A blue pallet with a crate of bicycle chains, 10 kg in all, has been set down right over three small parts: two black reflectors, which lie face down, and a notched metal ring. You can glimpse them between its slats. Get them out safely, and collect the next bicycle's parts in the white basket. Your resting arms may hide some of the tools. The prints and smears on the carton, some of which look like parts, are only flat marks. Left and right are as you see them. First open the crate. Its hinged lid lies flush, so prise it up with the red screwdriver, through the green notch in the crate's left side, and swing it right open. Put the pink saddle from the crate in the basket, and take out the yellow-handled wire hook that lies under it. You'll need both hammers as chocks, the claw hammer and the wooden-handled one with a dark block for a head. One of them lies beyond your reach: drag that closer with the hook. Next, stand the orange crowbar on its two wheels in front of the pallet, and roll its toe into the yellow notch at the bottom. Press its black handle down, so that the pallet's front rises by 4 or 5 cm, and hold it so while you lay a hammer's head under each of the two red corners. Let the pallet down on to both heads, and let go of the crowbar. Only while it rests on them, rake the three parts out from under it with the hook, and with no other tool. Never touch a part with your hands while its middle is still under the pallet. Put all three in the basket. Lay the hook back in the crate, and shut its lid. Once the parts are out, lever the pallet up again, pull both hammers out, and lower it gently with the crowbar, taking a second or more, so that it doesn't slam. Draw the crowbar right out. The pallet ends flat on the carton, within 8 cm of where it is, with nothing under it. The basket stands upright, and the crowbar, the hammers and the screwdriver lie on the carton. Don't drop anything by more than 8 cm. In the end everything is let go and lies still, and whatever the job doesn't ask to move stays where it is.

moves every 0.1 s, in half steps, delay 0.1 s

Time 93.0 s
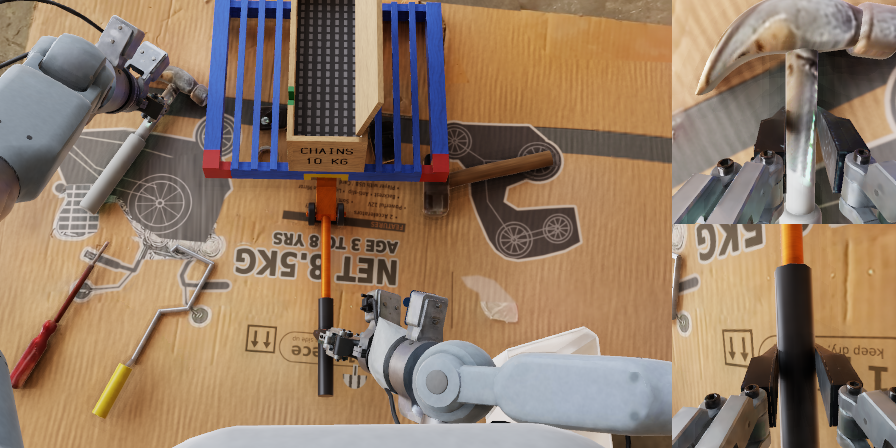C575 R497794286448581527583555494023e611683257 L434799374516595526586500448019e417667288

R529528485496500494490 L496498502
R531526484496500492490
R531526484496500492490
R529526485496500492490
R531528486496500492490
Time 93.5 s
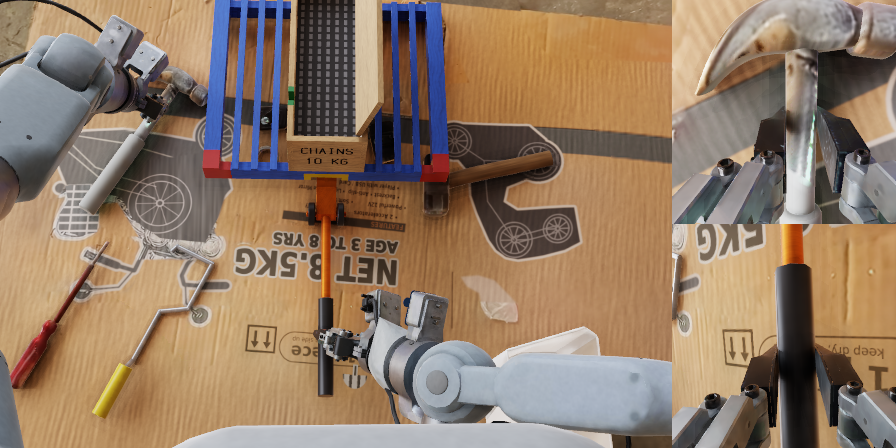C575 R497794286448581527583556494023e611683257 L433799374515595526586500448019e416666288

R531528486496500492490
R531526486496500492490
R531526486496500492490
R531528486496500492490
R531528486496500492490 L493482486500508502490
R531526486496500492490 L481464473500518502490
R531526486496500492490 L486470467500530504490
R531528486496500492490 L504488466498538504490
R531528486496500492490 L516498461496540504490
R531526486496500492490 L502498464498540504490
